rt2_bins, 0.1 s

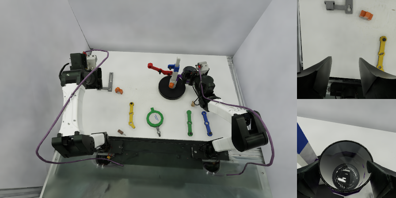R 425 -176 191, 96 25 -12, 26 -97 -1, 82. L 267 348 251, 57 6 -82, 10 -100 0, 50. Camera -159 42 930, 47 3 -88, 6 -100 0

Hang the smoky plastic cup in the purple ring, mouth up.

0 128 128 127 128 128 128 43 128 128 128 128 128 128 121
